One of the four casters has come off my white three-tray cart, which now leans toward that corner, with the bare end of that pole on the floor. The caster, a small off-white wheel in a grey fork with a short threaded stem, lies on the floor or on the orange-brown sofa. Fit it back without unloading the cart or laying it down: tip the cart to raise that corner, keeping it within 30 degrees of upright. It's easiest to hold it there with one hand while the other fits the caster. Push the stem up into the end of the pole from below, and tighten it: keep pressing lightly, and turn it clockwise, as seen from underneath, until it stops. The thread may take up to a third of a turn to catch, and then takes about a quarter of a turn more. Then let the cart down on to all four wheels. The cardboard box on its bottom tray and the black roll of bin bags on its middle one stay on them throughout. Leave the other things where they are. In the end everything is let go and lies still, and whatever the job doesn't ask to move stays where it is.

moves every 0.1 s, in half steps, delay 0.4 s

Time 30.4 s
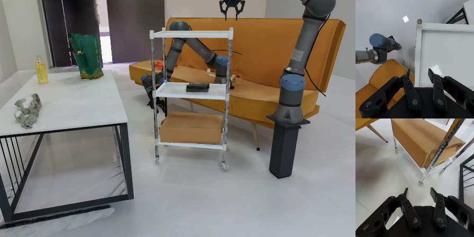C522 R467678724542570443432482429065 L573512650498600490401500515052

hold
hold
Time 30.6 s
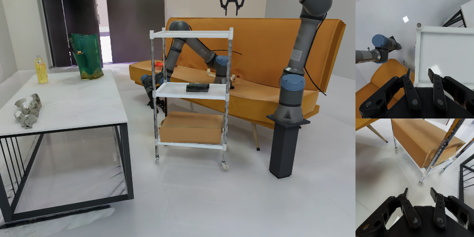C522 R467678724542570443432482429065 L573509650498600490401500515052

hold
hold
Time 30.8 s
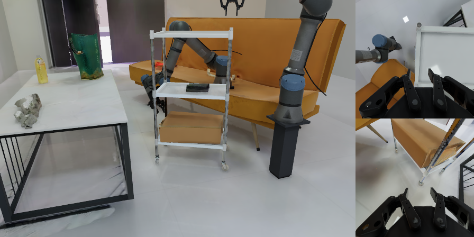C522 R467678724542570443432482429065 L573509650498600490401500515052

hold
hold
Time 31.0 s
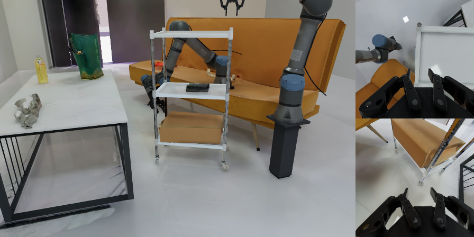C522 R467678724542570443432482429065 L573509650498600490401500515052

hold
hold
